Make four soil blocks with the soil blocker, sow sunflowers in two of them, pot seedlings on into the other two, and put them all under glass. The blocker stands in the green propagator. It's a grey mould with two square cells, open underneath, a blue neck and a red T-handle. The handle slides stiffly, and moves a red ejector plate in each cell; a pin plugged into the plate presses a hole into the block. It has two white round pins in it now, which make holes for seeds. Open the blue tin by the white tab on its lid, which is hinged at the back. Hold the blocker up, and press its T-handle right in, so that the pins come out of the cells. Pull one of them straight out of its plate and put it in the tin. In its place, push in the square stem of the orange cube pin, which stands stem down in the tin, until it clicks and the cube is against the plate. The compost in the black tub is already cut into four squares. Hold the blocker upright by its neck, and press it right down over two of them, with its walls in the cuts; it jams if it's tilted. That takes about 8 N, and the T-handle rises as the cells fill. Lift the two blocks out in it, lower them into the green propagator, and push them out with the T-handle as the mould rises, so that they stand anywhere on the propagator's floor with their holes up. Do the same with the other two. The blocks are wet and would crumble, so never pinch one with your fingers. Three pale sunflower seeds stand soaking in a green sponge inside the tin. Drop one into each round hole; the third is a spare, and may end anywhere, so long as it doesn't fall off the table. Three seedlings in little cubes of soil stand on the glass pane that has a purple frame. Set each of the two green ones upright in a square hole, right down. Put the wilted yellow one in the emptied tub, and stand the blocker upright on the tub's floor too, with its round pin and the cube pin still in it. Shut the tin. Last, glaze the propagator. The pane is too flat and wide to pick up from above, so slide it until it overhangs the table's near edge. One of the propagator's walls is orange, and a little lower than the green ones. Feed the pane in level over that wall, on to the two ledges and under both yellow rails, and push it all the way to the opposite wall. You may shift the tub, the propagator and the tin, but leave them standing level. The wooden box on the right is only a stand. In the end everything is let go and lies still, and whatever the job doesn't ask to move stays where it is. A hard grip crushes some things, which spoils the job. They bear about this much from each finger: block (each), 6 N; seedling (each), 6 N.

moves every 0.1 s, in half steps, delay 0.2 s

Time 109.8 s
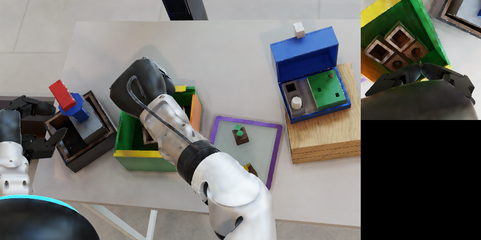C561 R440694355493597525420479557002e481653296 L400690348568557547447493585036e399671275

R499520494
R497514492
R499510494
R497508492
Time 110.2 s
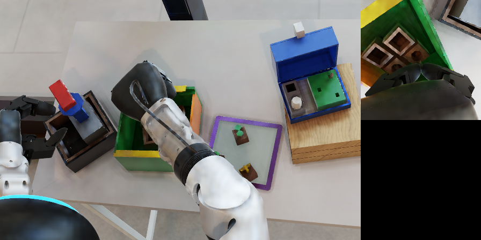C561 R440696356493597525420479557002e479653295 L400690348568557547447493585036e399671275

R497508492
R495508493
R497506494
R499504496
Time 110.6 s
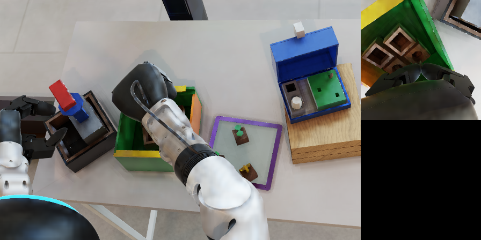C561 R440697355493597525420480557002e479654295 L400690348568557547447493585036e399671275

R500504498
R500500498
R502500502
hold
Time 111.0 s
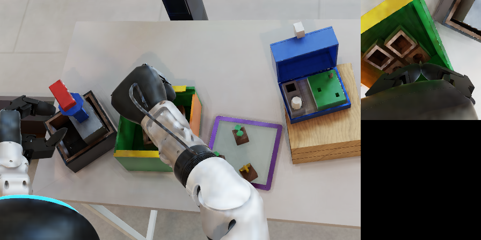C561 R440697355494597525419481556002e479654295 L400690348568557547447493585036e399671275

hold
hold
hold
hold
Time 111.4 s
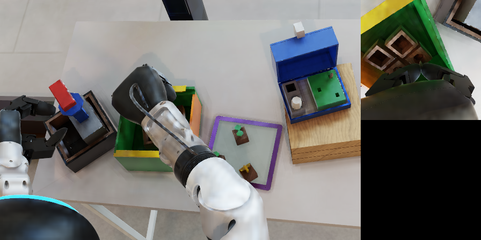C561 R440698355494597525419481556002e479654295 L400690348568557547447493585036e399671275

R500498502500500500522
R500498500500500500522
R500498500500500500517
R496498499500500502511
R500502500500500500508
R500500500500500500507
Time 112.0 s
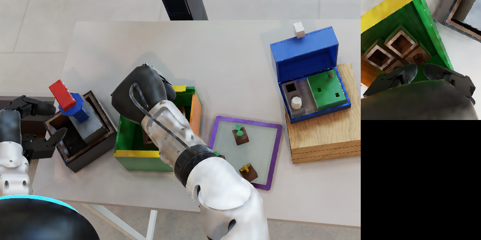C561 R440697355494597525419481555012e479654295 L400690348568557547447493585036e399671275

R502502500500500500506
R500500500500500500505
R500500500500500500505
R500500500500500500505
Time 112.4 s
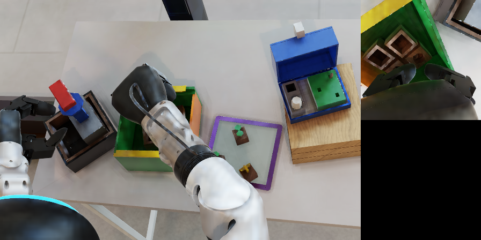C561 R440697355494597525419481556014e480654295 L400690348568557547447493585036e399671275

R500472500498500500505
R502442500498502500505
R522440497493514507505
R533454491486522514505
R549480487480530519505
R556496484478532519505
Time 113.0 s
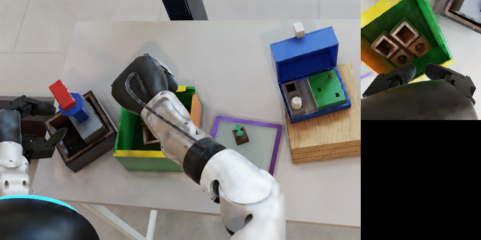C561 R442691355496597524420482558015e485652297 L400690348568557547447493585036e399671275

R560504482478534519500
R568504483478536517500
R570506478478538517500
R571508472478538517500
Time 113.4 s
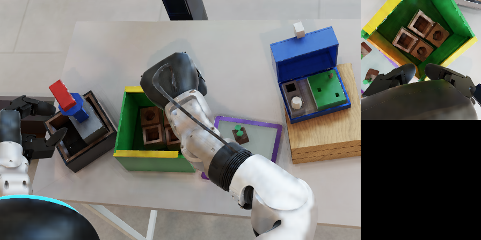C561 R455691352490599511437485577015e496654294 L400690348568557547447493585036e399671275

R560508470480532517500
R553506473482528515500
R541506476485522512500
R526502486491514507500
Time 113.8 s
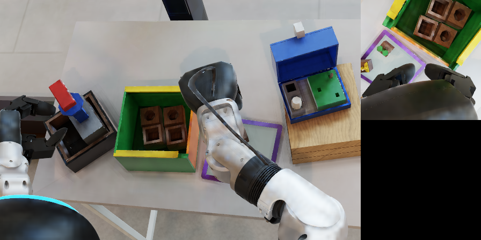C561 R467694347483599500456493590015e503656290 L400690348568557547447493585036e399671275

R521504489493512505500
R521506491495512505500
R523510491495512505500
R521508493495510505500
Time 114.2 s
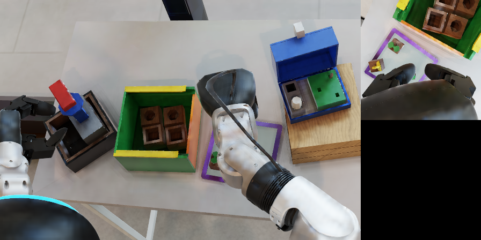C561 R472695344479598495465497593015e506657287 L400690348568557547447493585036e399671275

R517504494497508505500
R517504494496508503500
R517504494496508503500
R517506494496508503500
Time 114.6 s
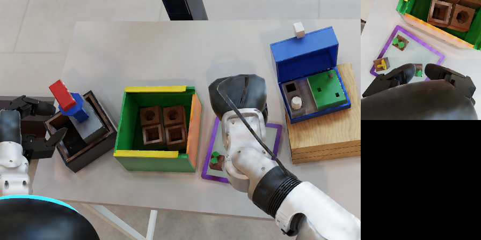C561 R475697343477597493469499595015e508658286 L400690348568557547447493585036e399671275

R514504496496506503500
R508500499
R506498499
R506498501
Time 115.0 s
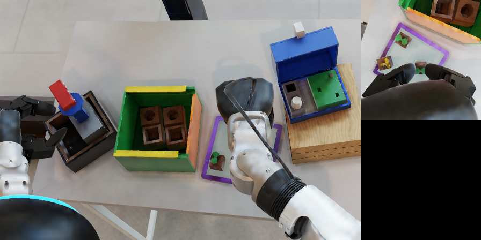C561 R477698341476597491473502596015e508658285 L400690348568557547447493585036e399671275

R506498501
R504498501
hold
hold
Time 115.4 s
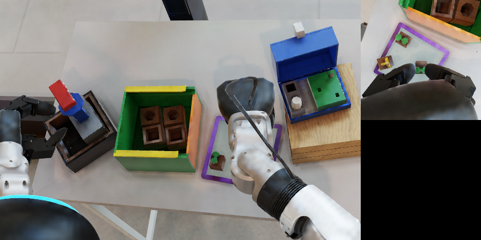C561 R478698341475597491473502596015e509658284 L400690348568557547447493585036e399671275

hold
hold
hold
R500512500502500500518
R500524500502500500518
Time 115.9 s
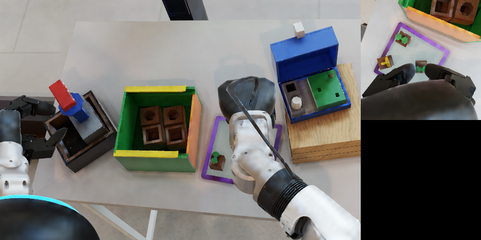C561 R478698341475596491474502597015e509659284 L400690348568557547447493585036e399671275

R500520502502500500515
R500520502500500500511
R500520500500500500508
R500524500500500500507
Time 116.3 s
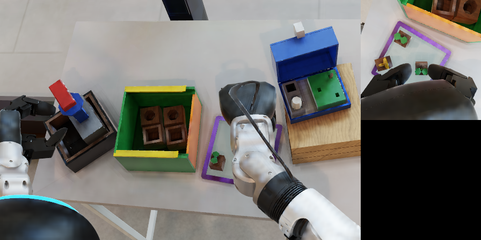C561 R478700341475596492474501596026e508660284 L400690348568557547447493585036e399671275

R500516500500500500506
R500516500500500500505
R498516498500500500505
R498520498498500500505
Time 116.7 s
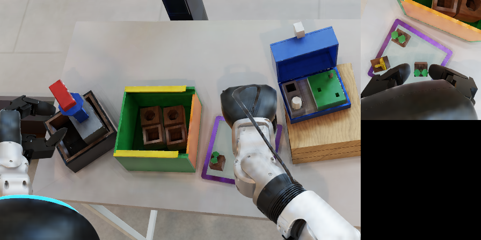C561 R478703341475596492474501596028e507661283 L400690348568557547447493585036e399671275

R498520498498500500505
R500516498498500500505
R497510496498500500505
R498506498500500500505
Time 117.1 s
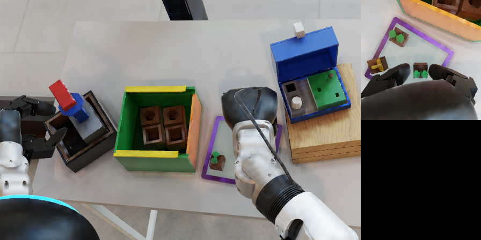C561 R478706342475596492474501597028e506661283 L400690348568557547447493585036e399671275

R498506498
R498504498
R497504496
R497504496
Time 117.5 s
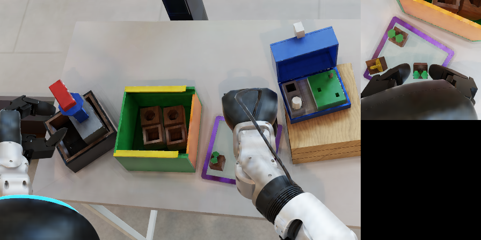C561 R478706342475596493474500597029e506662283 L400690348568557547447493585036e399671275

hold
hold
hold
R498500500500500500495
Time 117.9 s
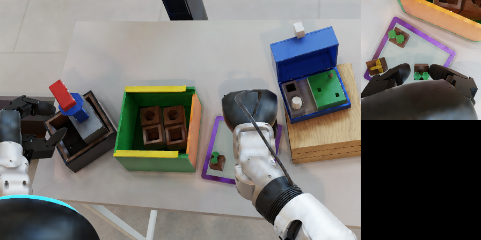C561 R478707341475596492474501597029e506662283 L400690348568557547447493585036e399671275

R498500500500500500495
R500500500500500500495
R502500502500500500495
R500500502500500500495
R502500502500500500495
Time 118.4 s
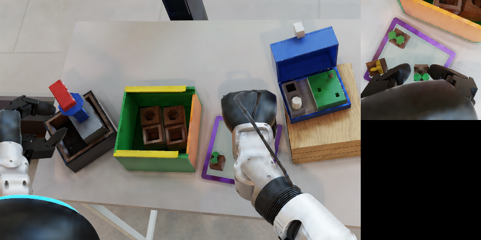C561 R478707341475596492474501597028e506662283 L400690348568557547447493585036e399671275

R502498502500500500495
R500498502500500500495
hold
hold
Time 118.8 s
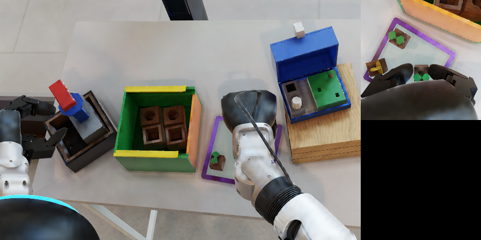C561 R478707341475596492474501596022e506662283 L400690348568557547447493585036e399671275

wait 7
R500476500
R498452498
R466432501500502500500
R438426502500504500500
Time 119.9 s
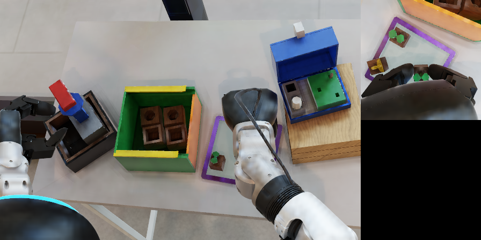C561 R478706341475596491474502597021e506661283 L400690348568557547447493585036e399671275

R418430505498510498500
R414436504498512498500
R414458504498514498500
R422478503497512496500
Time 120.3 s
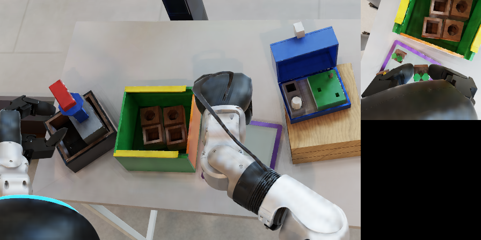C561 R467692342474596491477502597021e501657289 L400690348568557547447493585036e399671275

R436492505495514495500
R441498508497514494500
R439502510497514496500
R441502508499512496500
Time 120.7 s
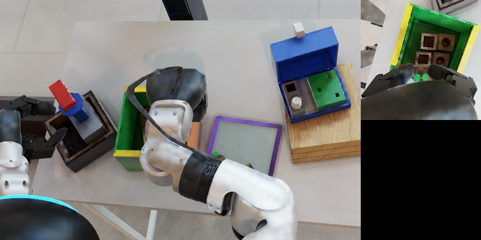C561 R451686343473596491483505598021e487654295 L400690348568557547447493585036e399671275

R475504511499512496500
R487520506499506496500
R491532505
R484536500
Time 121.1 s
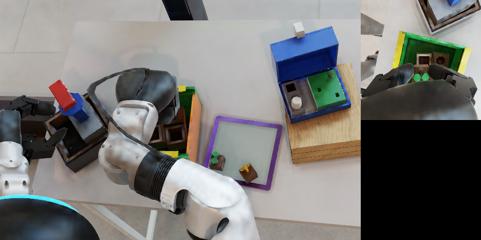C561 R442686344473596491489506599021e475652295 L400690348568557547447493585036e399671275

R492526501
R498522500
R498522500
R495522497
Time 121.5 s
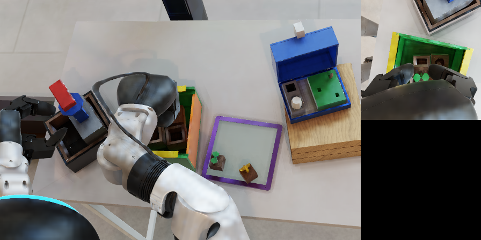C561 R440691345474596491491506599021e471653294 L400690348568557547447493585036e399671275

R498522498
R498520498
R498522498
R497518496
